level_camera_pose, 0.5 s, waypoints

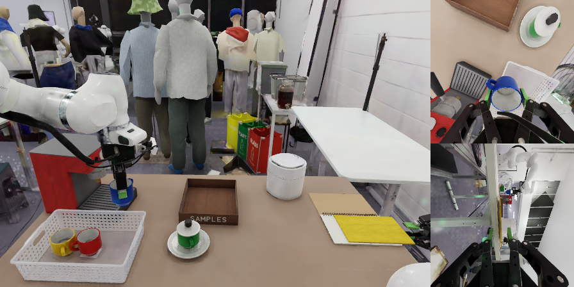R 645 618 713, -100 -1 3, 1 -100 0, 34. L -274 460 692, -1 100 0, 39 0 -92, 67. Camera 624, 1 40 92, 100 -1 0
R661654428400499503501400500034 L432615423499600500539500408067

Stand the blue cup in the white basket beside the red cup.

R658654428400499503501400500034 L430617405499600500503500400027
